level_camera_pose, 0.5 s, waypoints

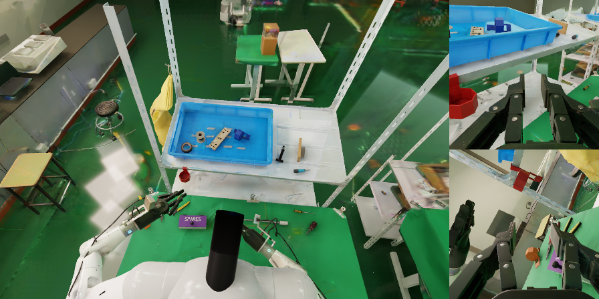R 29 1102 505, -75 -6 66, 27 88 40, 43. L -171 968 543, 79 -2 62, 61 -6 -79, 19. Camera 1281, 2 76 65, 100 -3 0
R507776376425494566527588540043 L457742386579498562561494421019

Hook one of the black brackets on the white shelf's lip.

R530794371440509580577536553044 L457742386579498562561493421020
